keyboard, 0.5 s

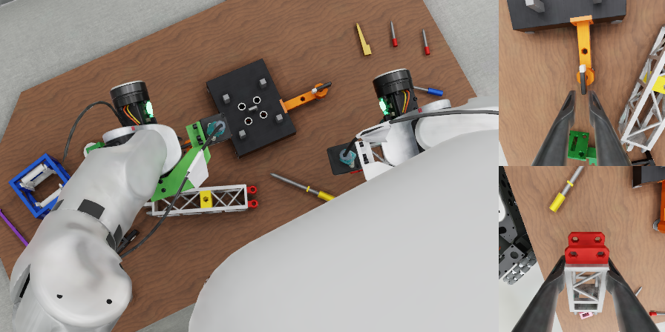R 144 722 137, -30 95 1, -25 -9 97, 32. L -86 741 155, 25 93 27, 32 19 -93, 13. Camera 817, 0 99 17, 100 0 0

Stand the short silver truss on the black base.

R> a15 r16 w8 e7 j13 x32 L> x1
